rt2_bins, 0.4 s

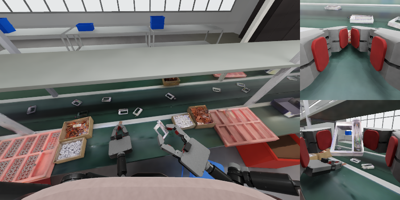R 349 -70 260, 60 78 16, 80 -60 -2, 33. L 505 255 21, 91 30 -30, 30 -95 -3, 16. Base. Camera 80 2 800, 69 0 -73, 0 -100 1

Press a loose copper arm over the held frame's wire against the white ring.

0 127 129 128 128 129 129 198 128 125 127 128 128 118 204 128 128 128
